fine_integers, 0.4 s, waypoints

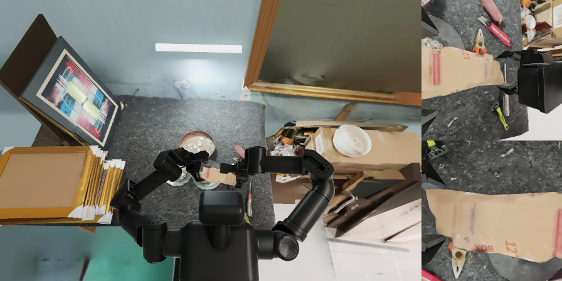R 361 -111 90, 2 16 -99, 100 -1 2, 64. L 380 60 149, -7 -64 -77, -99 11 0, 95. Camera -115 41 1300, 52 0 -86, 3 -100 2
36135,-11066,9026,-21519,-21434,-2015,6395,37980,6022,14881,17059,-18998,6188,9539

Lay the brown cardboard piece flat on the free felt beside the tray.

36145,-11063,9036,-21521,-21434,-2025,4848,37782,5034,11809,16974,-18927,6151,6376
